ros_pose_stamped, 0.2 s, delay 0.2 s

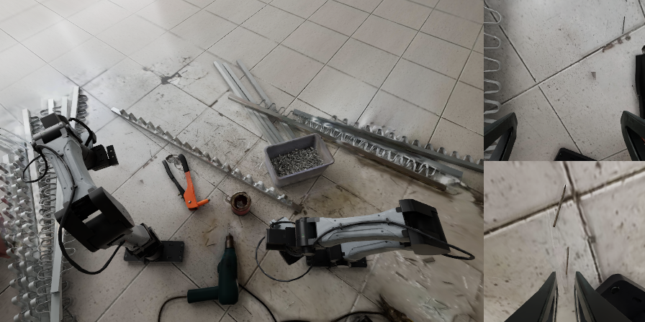R 8 -157 32, 2 0 -100, 56 -83 1, 20. L 225 480 193, 21 10 -97, 43 -90 0, 98. Camera -154 0 911, 50 2 -87, 3 -100 0
right_pose: {position: {x: 0.0077, y: -0.1574, z: 0.0323}, orientation: {x: 0.956, y: 0.294, z: 0.008, w: 0.005}}
right_gripper: {position: 0.0196}
left_pose: {position: {x: 0.2249, y: 0.4798, z: 0.1926}, orientation: {x: -0.968, y: -0.220, z: -0.116, w: 0.027}}
left_gripper: {position: 0.0976}

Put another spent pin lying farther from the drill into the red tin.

right_pose: {position: {x: 0.0100, y: -0.1574, z: 0.0213}, orientation: {x: 0.961, y: 0.276, z: 0.024, w: -0.001}}
right_gripper: {position: 0.0208}
left_pose: {position: {x: 0.2249, y: 0.4798, z: 0.1923}, orientation: {x: -0.968, y: -0.219, z: -0.116, w: 0.027}}
left_gripper: {position: 0.0982}
